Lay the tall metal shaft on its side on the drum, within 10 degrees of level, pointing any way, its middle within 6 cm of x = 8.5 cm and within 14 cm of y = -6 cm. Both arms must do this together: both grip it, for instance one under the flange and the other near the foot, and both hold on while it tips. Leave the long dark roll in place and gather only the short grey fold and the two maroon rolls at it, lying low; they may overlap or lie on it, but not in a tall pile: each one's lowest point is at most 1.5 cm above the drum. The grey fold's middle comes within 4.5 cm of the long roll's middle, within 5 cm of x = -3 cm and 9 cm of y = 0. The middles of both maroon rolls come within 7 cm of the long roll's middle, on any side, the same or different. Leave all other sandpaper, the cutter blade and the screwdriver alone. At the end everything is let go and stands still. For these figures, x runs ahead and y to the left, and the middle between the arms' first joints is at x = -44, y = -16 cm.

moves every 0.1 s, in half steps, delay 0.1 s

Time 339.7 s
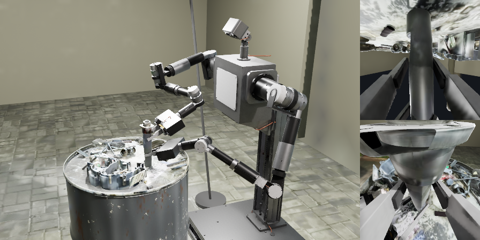C520 R465663660419545463458500591038e474624761 L465683660411533531467500406037e601697600

R495492502497502497490 L497492501499500497490
R490486503497502492490 L497486501497502492490
R485476501496504483490 L494474498496504483490
R478470500496506477490 L493466495495504479490
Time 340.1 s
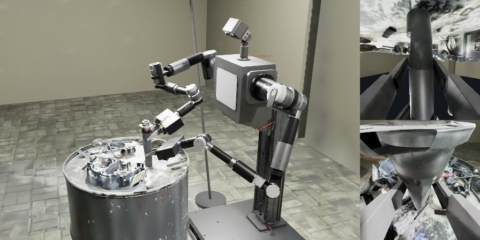C520 R463663660422551464460504592038e473624762 L465683661415541532465502406037e595695598

R481478495494506472490 L500472489493504474490e420464479
R485494490490508469490 L508486484492506469490
R487502489491508467490 L510490480492508469490
R489506489492508465490 L510494478490506469490
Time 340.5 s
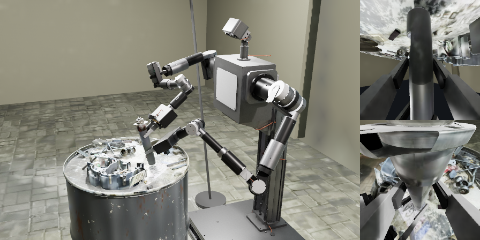C520 R461661659434566465467517593038e471625764 L467680658428561533462505408037e579687594

R490510488490508464490 L510496480491506467490
R492512488490508464490 L512498481493508467490
R493516489492506465490 L510498478493506467490
R493516489491508467490 L512500479491506467490
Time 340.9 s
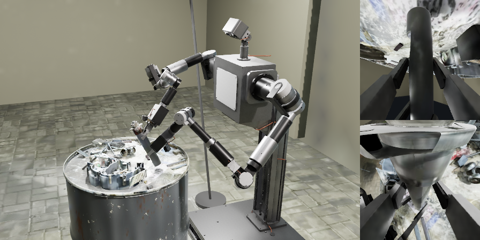C520 R460664656451579463478530593038e471629766 L470680654448579532459510409037e566677591

R498520489491508467490 L514502480491506467490
R500524489492506465490 L516504480491506467490
R502524490492506465490 L515504482493506467490
R504524491493506467490 L517506483492506469490
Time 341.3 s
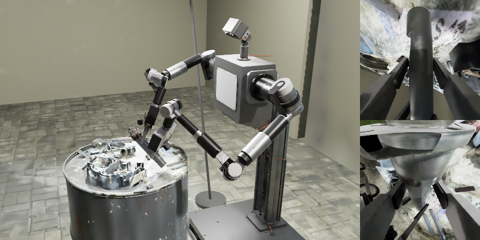C520 R460668654471587460492539592038e471633767 L474682650472591529458515411036e555667591

R503516493495506479490e498504506 L511502489494502481490
R503516493494506481490e498502506 L511502489496504483490
R505520491494506476490 L516508485494504476490
R507520494495504479490 L511506487495504479490
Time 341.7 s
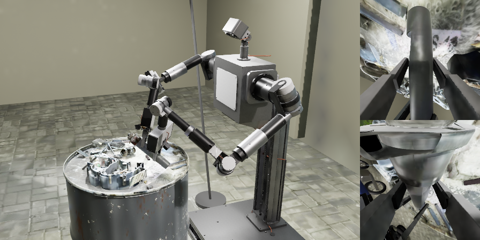C520 R461673652484589457502544590038e472636768 L477683647488596526458519411036e549662593

R507520492495504479490 L512504490495504479490
R510522491494504476490 L518506487494504476490
R510522491494504476490 L516506487495504479490
R512522492495504479490 L516506487495504479490
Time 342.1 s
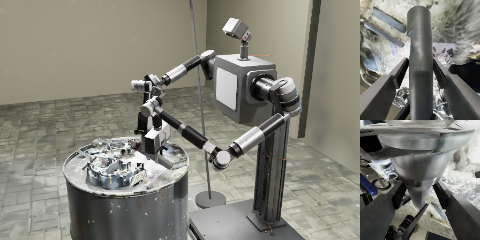C520 R463677650498589454512546588038e473640768 L480685645504597522458522412036e545657595

R512522492495506479490e500510504 L517506489495504479490
R511520493496504481490e500508506 L514506490496502481490
R506516496497504486490 L512506492497502486490
R508512495496504488490 L509504493496502488490
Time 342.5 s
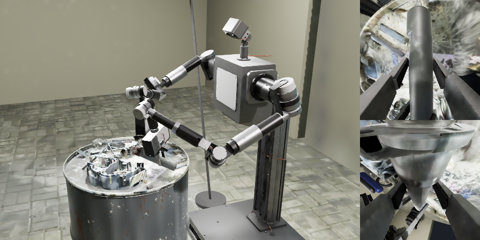C520 R466681649508587452521546586038e474643769 L483686642518597519459525412036e542654597

R508514495498502489490 L509504493496502488490
R508514497498502489490 L509506493498500489490
R508512497497502490490 L508506495497502490490
R506510496497502490490 L508504495497502490490
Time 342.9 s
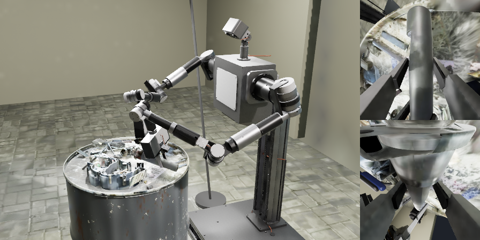C520 R467684648514585450527546585038e475646769 L485688641526595516459526413036e540652598

R506508496497502490490e496500505 L508502497497500490490
R503506497498502495490e493496506 L506502496498500493490
R500506500 L503504497
R500506500499500497490 L503506499
